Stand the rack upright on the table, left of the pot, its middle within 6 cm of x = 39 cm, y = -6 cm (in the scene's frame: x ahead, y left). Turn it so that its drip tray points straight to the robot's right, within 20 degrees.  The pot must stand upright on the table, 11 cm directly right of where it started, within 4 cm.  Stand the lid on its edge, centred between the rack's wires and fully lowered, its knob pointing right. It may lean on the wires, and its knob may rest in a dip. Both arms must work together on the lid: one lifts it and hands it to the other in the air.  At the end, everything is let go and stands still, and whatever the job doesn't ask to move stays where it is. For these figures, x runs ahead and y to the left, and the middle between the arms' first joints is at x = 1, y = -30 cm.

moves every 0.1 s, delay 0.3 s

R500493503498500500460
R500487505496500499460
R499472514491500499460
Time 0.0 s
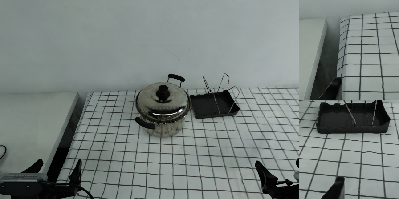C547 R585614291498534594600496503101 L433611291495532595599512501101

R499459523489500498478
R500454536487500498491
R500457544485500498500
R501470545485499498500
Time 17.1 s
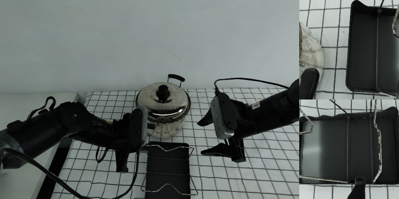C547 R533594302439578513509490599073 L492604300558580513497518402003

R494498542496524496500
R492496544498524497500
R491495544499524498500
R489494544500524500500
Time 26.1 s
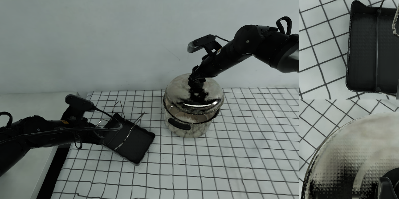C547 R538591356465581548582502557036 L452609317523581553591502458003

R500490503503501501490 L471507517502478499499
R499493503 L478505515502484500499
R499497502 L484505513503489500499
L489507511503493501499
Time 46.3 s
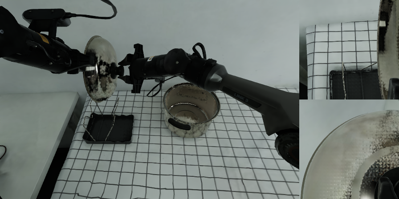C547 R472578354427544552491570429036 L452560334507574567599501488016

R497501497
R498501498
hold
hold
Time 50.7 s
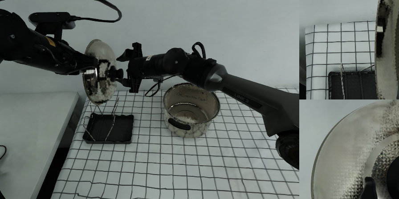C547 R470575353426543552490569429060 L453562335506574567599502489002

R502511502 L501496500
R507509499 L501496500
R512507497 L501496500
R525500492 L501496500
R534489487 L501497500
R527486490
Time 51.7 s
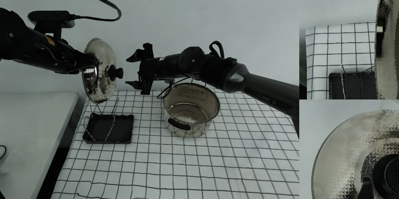C547 R480575349427544552492570429062 L453561335506574567599502489002

R535489480 L487511476498493493499
R525493484 L490510480498494493499
R518494487 L489516481499495494499
R514496489 L488525480500496494499
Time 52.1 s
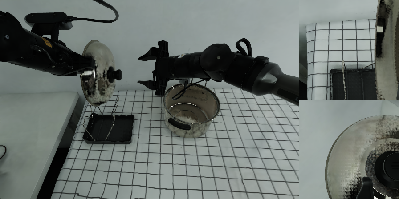C547 R491571345427544553491570429062 L451562332506575566600501491002

R510498491 L491521485500497496499
R505499494 L494525490
R501499495 L495531494
R501500496 L496526496
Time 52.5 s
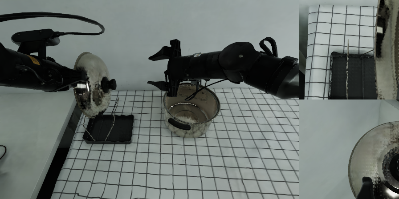C547 R497569342427544553491570429062 L447568325506576565600494497002

R501500496 L498530498
R501500496 L499533500
R500500497 L499527500
L499527500
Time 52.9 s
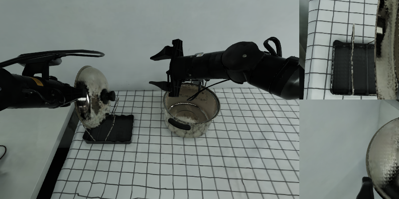C547 R498569341427544553491570429062 L445578323506577564600494497002

L500525500
L500521501
L500519501
L500517501
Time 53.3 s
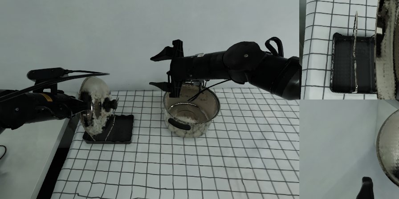C547 R498569340427544552491570429062 L445588322506577564600494497002

L500516500
L501514500
L501512500
L501511501
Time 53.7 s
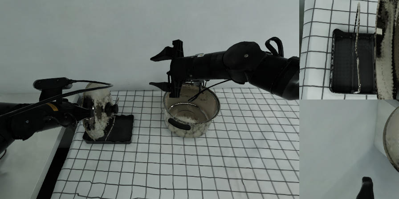C547 R498569340427544552491569429062 L445594322507576565600494497002

L500512501
L500510500
L500510500
L501511500
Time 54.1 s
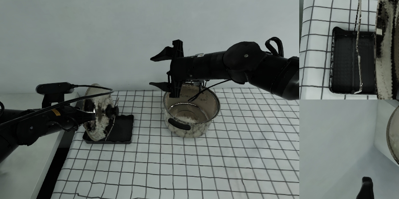C547 R498569340427544552491569429062 L445597322507575566600494497002

L501510500
L501508500
L500507500
L500507499
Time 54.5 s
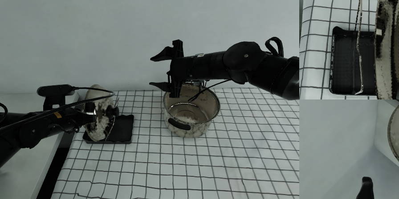C547 R498569340427544552491569429062 L445599322507575566600494497002

L501506499
L501506499
L501505499
L500504500
L500503500
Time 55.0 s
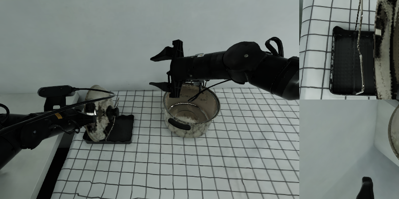C547 R498569340427544552491569429062 L444599323507574566600494497002

L500503499
L500503499
L500503499
L500502499
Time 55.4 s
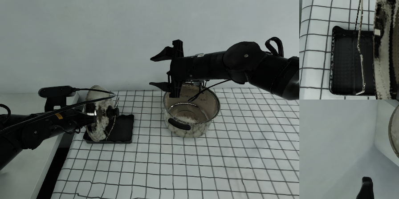C547 R498569340427544552491569429062 L445600323507574567600493497002

L500502499
L500502499
L500502499
L500502499
L500502499
L499502499
L499502499
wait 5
L500501499499500500532
L500501499499500500532
L500500499500500500521
hold
L500498500
hold
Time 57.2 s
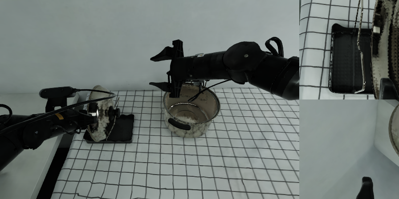C547 R498569340427544552491569429062 L445601323507575566600493497031

L500498500
L500497499
L499497499
L499492493
L498486488
L498477480
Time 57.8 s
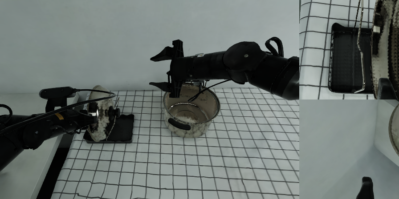C547 R498569340427544552491569429062 L445601323507575566600492498032

L497470475
L498465474
L497465475
L497472481
